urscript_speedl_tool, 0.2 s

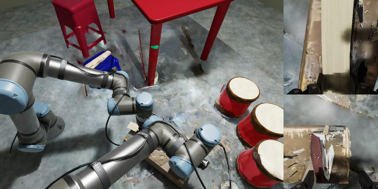R 218 846 230, 0 100 0, 80 0 -60, 76. L 8 896 405, -1 100 0, -43 -1 -90, 44. Camera 1034, 0 81 59, 100 0 0

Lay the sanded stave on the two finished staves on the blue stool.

speedl(in_tool([0.000, 0.000, 0.000, 0.00, 0.00, 0.00]), a=5) # right
rq_move(35) # right
speedl(in_tool([-0.026, 0.008, -0.047, 0.00, 0.00, 0.00]), a=5) # left
rq_move(245) # left
